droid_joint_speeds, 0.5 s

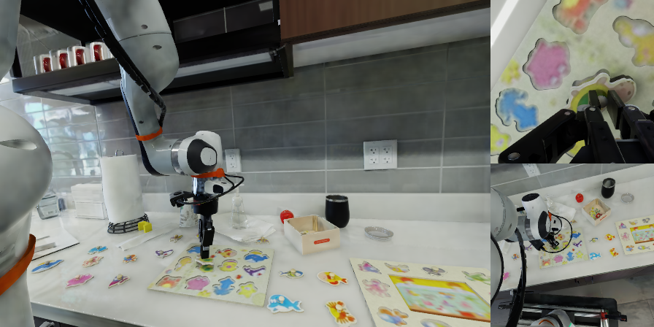R joints 8 12 -1 -144 2 144 47, 408 56 43, -20 -1 -98, 65 75 -14, 12. Camera -8 -313 352, 88 46 -11, 46 -89 -7

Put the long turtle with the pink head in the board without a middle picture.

[-0.01, 0.02, 0.01, 0.00, 0.01, 0.03, -0.03, 1.00]
